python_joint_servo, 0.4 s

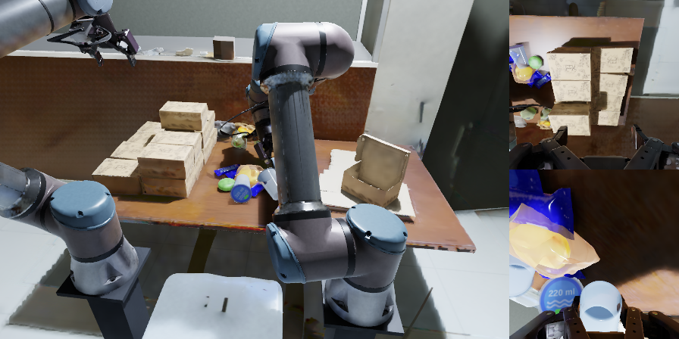R joints 105 -48 76 -71 -100 -208, 465 -90 51, -66 -35 -66, 64 -73 -26, 52. L joints 72 -127 113 -102 -82 -16, 370 366 414, 46 0 -89, -2 100 -1, 88. Camera -491 -128 643, 84 11 -53, 13 -99 0
right.servo_j([1.828, -0.837, 1.331, -1.241, -1.738, -3.634])
right.gripper.move(0.052)
left.servo_j([1.264, -2.211, 1.972, -1.787, -1.430, -0.287])
left.gripper.move(0.088)

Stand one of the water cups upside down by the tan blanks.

right.servo_j([1.819, -0.896, 1.314, -1.270, -1.853, -3.374])
right.gripper.move(0.012)
